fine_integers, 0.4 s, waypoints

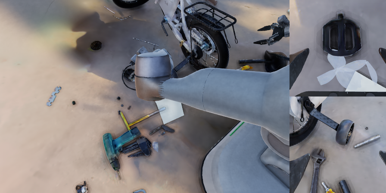R 288 -451 218, 73 31 -61, 38 -92 -2, 101. L 616 126 60, 55 11 -83, 20 -98 0, 100. Camera 109 472 956, 35 -29 -89, -65 -76 0
28773,-45144,21755,-26161,-5053,-12794,10140,61624,12632,5996,-29336,-2992,-8962,10023

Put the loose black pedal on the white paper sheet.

28773,-45144,21755,-26161,-5053,-12794,10140,64317,13439,1667,-29295,-3053,-8939,10140
